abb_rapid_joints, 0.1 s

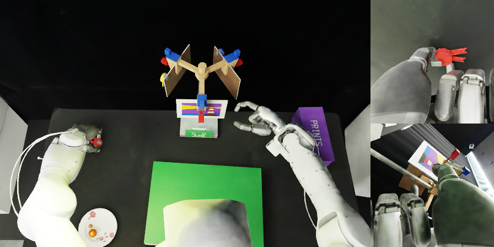R joints 57 -36 35 58 -67 12 17, 594 -122 191, 5 96 -29, -99 9 12, 45, tips -52 -70 200, -47 -123 200, -22 -77 99, -1 -79 92, 17 -86 81. L joints 91 -40 -49 44 -74 -5 10, 565 409 12, -1 0 -100, 99 14 -1, 32, tips -46 78 196, -45 120 198, -20 76 100, 0 77 94, 19 84 83. Camera 49 44 1232, 45 1 -90, 2 -100 -1
T_ROB_R: MoveAbsJ [57.2,-35.6,34.5,58.5,-67.4,11.6,17.1], vmax, fine, tool0;
T_ROB_R: g_MoveTo 45.4;
T_ROB_R: Set_thumb [-51.5,-70.2,200.1];
T_ROB_R: Set_index [-46.8,-122.7,199.9];
T_ROB_R: Set_middle [-21.6,-77.0,99.5];
T_ROB_R: Set_ring [-1.2,-79.3,92.0];
T_ROB_R: Set_little [16.6,-85.6,80.6];
T_ROB_L: MoveAbsJ [91.4,-40.5,-49.1,44.1,-73.7,-5.2,10.5], vmax, fine, tool0;
T_ROB_L: g_MoveTo 31.9;
T_ROB_L: Set_thumb [-46.3,78.3,196.3];
T_ROB_L: Set_index [-45.5,119.9,197.6];
T_ROB_L: Set_middle [-20.3,75.8,100.0];
T_ROB_L: Set_ring [-0.1,77.5,93.9];
T_ROB_L: Set_little [18.8,84.4,83.1];

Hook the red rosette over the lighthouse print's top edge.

T_ROB_R: g_MoveTo 47.6;
T_ROB_R: Set_thumb [-51.3,-70.8,200.0];
T_ROB_R: Set_index [-46.5,-122.1,199.8];
T_ROB_L: MoveAbsJ [94.0,-41.9,-49.5,47.0,-74.4,-4.4,9.7], vmax, fine, tool0;
T_ROB_L: g_MoveTo 18.6;
T_ROB_L: Set_thumb [-46.6,77.7,196.5];
T_ROB_L: Set_index [-45.6,120.1,197.6];
T_ROB_L: Set_middle [-20.4,76.0,99.9];
T_ROB_L: Set_ring [-0.1,77.5,93.8];
T_ROB_L: Set_little [18.7,84.5,83.0];
